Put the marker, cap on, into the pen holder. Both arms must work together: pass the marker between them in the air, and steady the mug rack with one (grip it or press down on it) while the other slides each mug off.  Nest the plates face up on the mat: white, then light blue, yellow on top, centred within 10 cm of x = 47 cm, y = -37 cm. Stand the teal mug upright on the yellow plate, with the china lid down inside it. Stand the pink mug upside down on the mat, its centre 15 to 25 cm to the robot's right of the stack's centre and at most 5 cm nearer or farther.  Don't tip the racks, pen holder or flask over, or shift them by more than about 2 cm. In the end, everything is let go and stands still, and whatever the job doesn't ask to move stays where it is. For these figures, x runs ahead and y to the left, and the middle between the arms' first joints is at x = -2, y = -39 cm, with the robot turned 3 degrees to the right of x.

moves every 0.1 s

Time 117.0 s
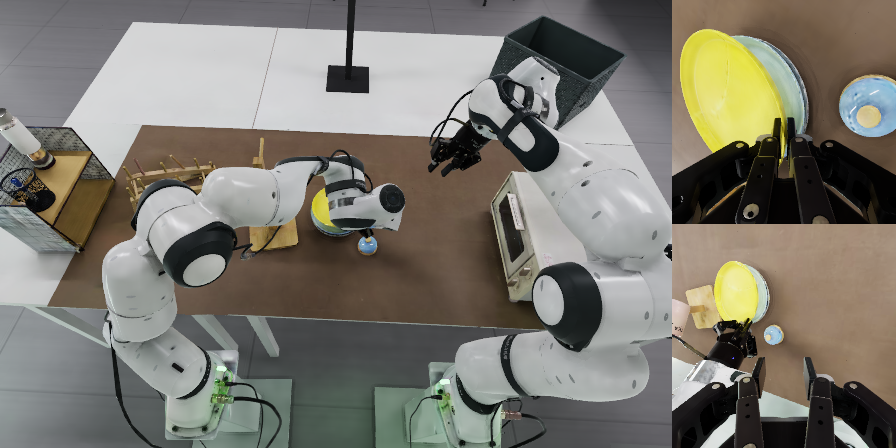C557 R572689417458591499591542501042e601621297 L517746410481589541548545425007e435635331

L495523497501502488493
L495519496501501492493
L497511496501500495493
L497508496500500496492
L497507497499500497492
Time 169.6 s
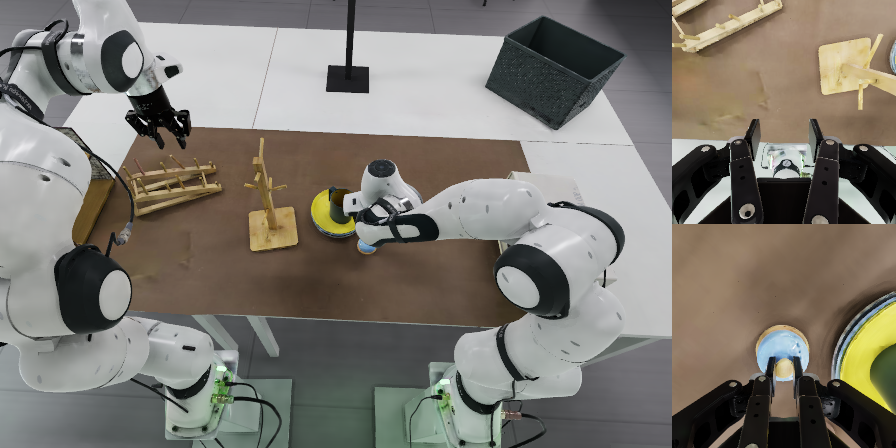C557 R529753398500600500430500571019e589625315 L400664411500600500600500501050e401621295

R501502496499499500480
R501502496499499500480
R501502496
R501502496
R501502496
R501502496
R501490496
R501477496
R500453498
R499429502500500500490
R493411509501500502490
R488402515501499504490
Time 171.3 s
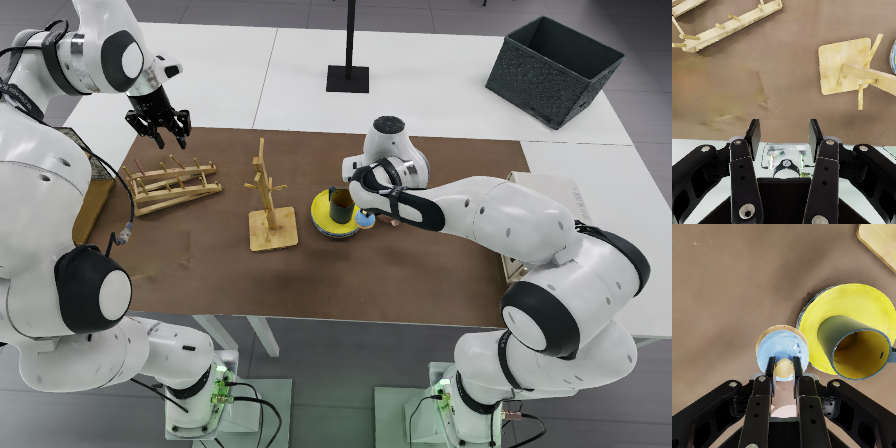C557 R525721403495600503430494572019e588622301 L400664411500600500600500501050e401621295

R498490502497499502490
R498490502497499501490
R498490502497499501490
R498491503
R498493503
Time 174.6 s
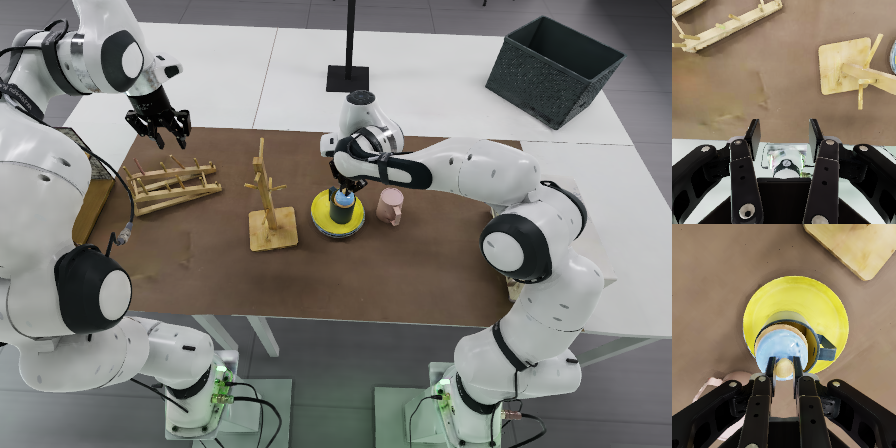C557 R510724425494600499429496570020e589633334 L400664411500600500600500501050e401621295

R492566501
R493563497
R493539498
R494515501503502500490
R495502502504502500514
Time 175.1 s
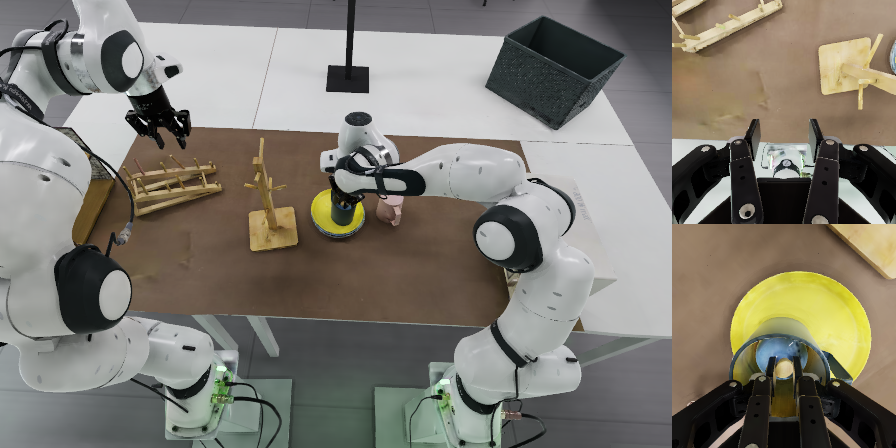C557 R509740424493600497429497570019e588637339 L400664411500600500600500501050e401621295

R495499501504502499508
R497500500504502499507
R499500499503501499500
R503489499
R505478499
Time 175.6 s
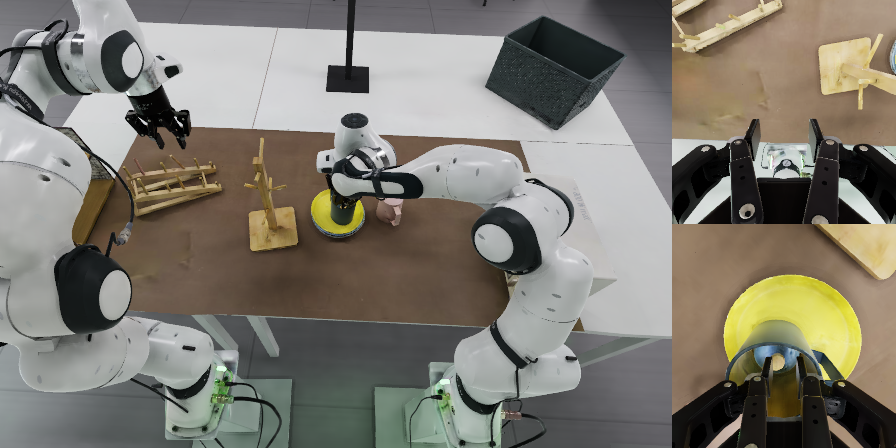C557 R507739425493600501430495571026e587636338 L400664411500600500600500501050e401621295

R507460500
R507447498
R514442493497500500500
R519443490496499500500
R536454481495498500500
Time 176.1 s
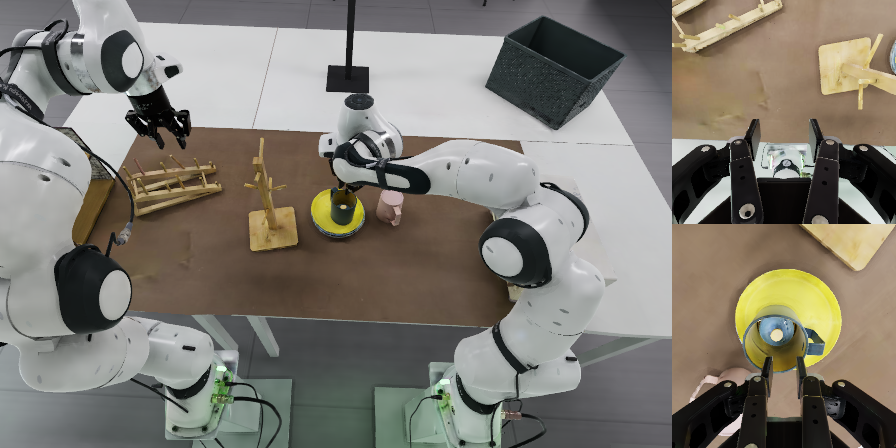C557 R510721426494600505432492573026e588631329 L400664411500600500600500501050e401621295

R551463474495497500500
R565471467495497500500
R574476461495497500500
R565482462496497499500
R554487465497497499500
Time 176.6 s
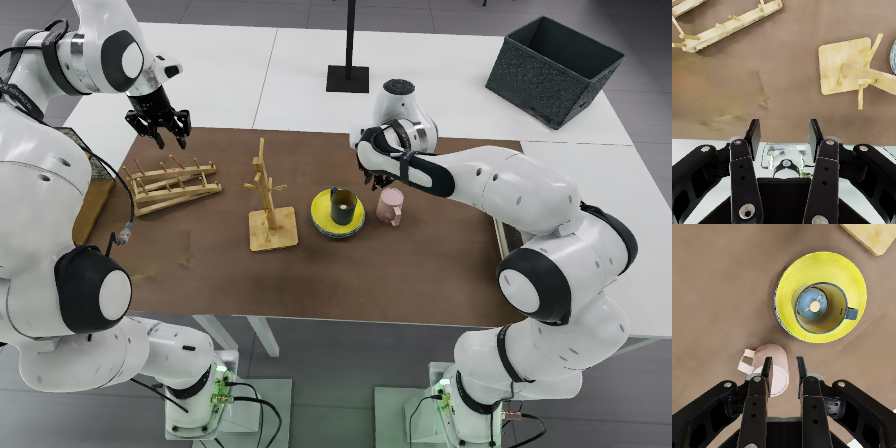C557 R531709419494600503432493573026e590624312 L400664411500600500600500501050e401621295

R533495473497496499500
R518501479496496500500
R508504484496496501500
R503505488495496501500
R502505491495496502500
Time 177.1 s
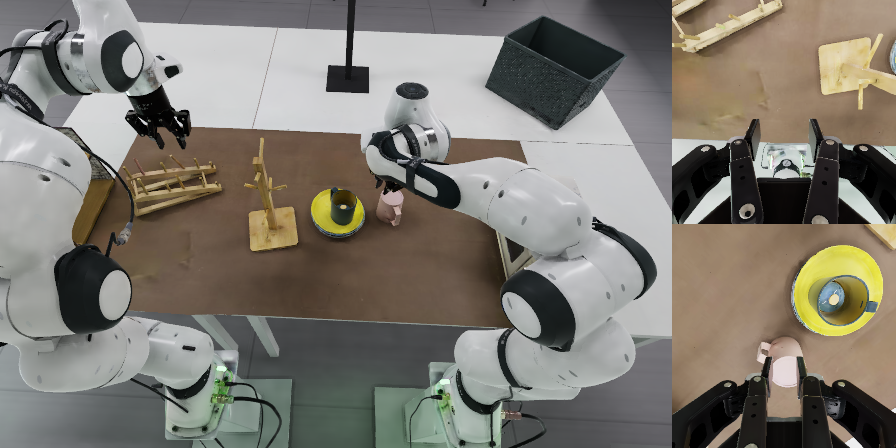C557 R537707414495600504432494573026e589622303 L400664411500600500600500501050e401621295

R501504493496496502500
R501503494496497501500
R500502495497498501500
R498500497
R497500498
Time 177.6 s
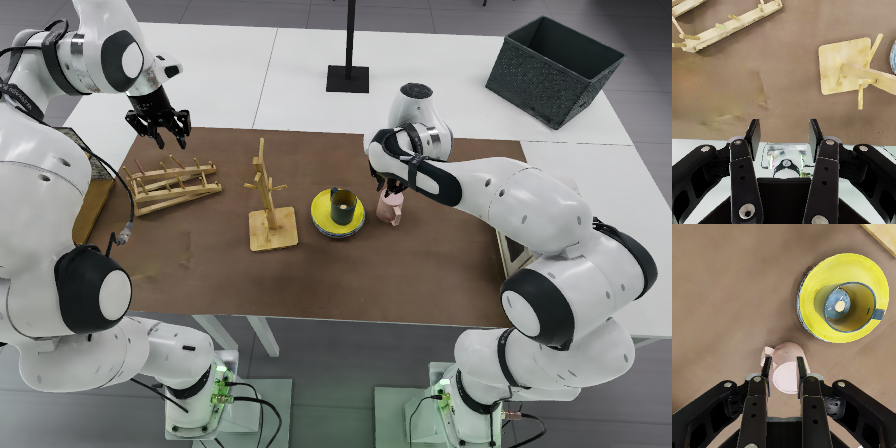C557 R537708412493600500430495571026e589622303 L400664411500600500600500501050e401621295

R498499500
hold
hold
R500499501
hold
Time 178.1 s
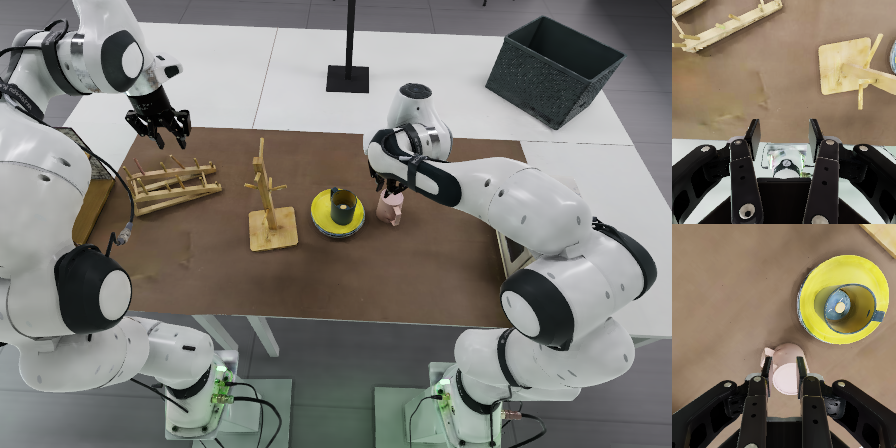C557 R537709412493600500430495571026e589622303 L400664411500600500600500501050e401621295

hold
hold
hold
hold
hold
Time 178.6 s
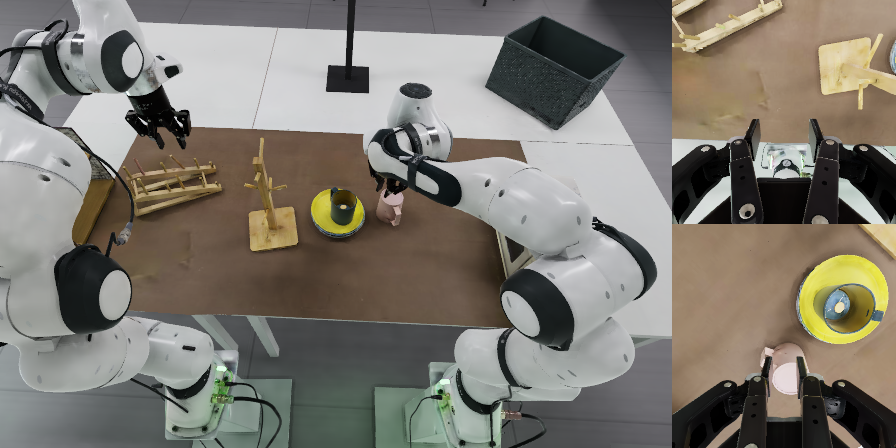C557 R537708412493600500430495571026e589622303 L400664411500600500600500501050e401621295

hold
hold
hold
hold
hold
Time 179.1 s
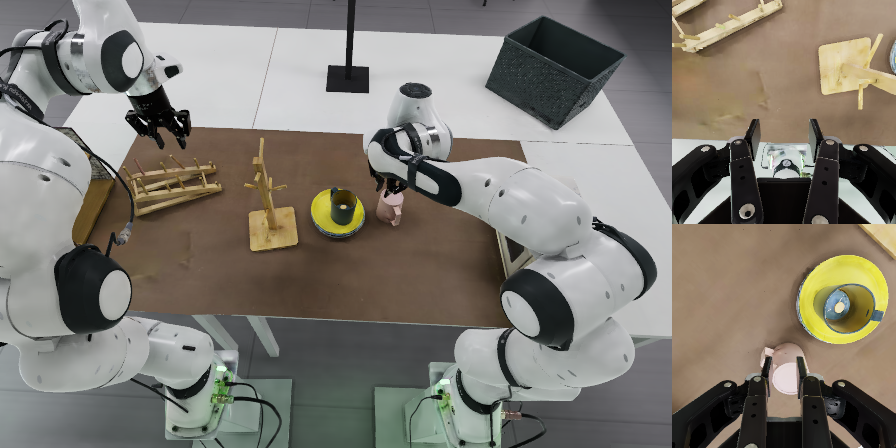C557 R537708412493600500430495571026e589622303 L400664411500600500600500501050e401621295

done
